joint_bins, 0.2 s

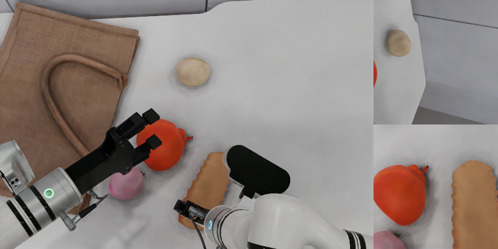R joints 40 115 -138 -97 27 80 107, 271 -10 54, 22 21 -95, -49 -82 -29, 58. L joints -52 -78 21 -81 -88 -66 83, 382 58 205, 55 -81 -19, 31 -1 95, 59. Camera 159 19 932, 30 -2 -95, -7 -100 0

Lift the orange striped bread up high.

137 123 119 131 134 120 139 255 128 128 128 128 128 128 128 255
